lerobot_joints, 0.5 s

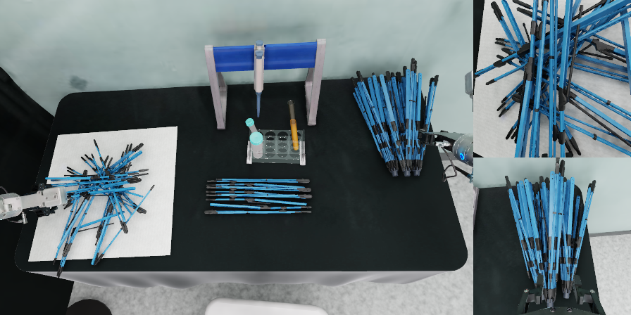R joints 40 69 -41 -98 101 46 -35, 531 -396 182, 64 -2 -77, -5 -100 -2, 40. L joints -91 81 129 -63 -21 -17 -33, 416 583 54, 43 -12 -89, -89 -20 -40, 24. Camera 152 -11 876, 42 10 -90, 3 -100 -9
{"right_j1.pos": 39.9, "right_j2.pos": 69.1, "right_j3.pos": -41.4, "right_j4.pos": -97.7, "right_j5.pos": 100.7, "right_j6.pos": 45.6, "right_j7.pos": -34.8, "right_grip.pos": 57, "left_j1.pos": -91.0, "left_j2.pos": 81.1, "left_j3.pos": 128.6, "left_j4.pos": -63.2, "left_j5.pos": -21.5, "left_j6.pos": -17.5, "left_j7.pos": -32.9, "left_grip.pos": 34}

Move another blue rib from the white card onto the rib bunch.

{"right_j1.pos": 39.9, "right_j2.pos": 69.1, "right_j3.pos": -41.4, "right_j4.pos": -97.7, "right_j5.pos": 100.7, "right_j6.pos": 45.6, "right_j7.pos": -34.8, "right_grip.pos": 57, "left_j1.pos": -92.1, "left_j2.pos": 82.6, "left_j3.pos": 128.0, "left_j4.pos": -64.5, "left_j5.pos": -20.3, "left_j6.pos": -17.2, "left_j7.pos": -34.1, "left_grip.pos": 0}
